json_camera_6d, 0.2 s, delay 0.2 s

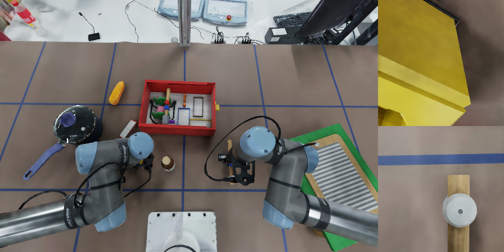R 174 148 740, -1 36 93, -100 -3 0, 23. L -311 181 737, -56 41 72, 21 91 -36, 62. Camera 788, 1 -36 -93
{"right": {"position": [0.174, 0.148, 0.740], "rotation": [-0.025, 0.933, -0.360, -1.000, -0.028, -0.004], "gripper": 0.023}, "left": {"position": [-0.311, 0.181, 0.737], "rotation": [0.799, 0.051, 0.599, 0.209, 0.911, -0.355], "gripper": 0.062}}

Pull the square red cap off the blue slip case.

{"right": {"position": [0.174, 0.148, 0.739], "rotation": [-0.024, 0.933, -0.360, -1.000, -0.027, -0.003], "gripper": 0.000}, "left": {"position": [-0.316, 0.186, 0.742], "rotation": [0.798, 0.052, 0.601, 0.208, 0.912, -0.355], "gripper": 0.063}}
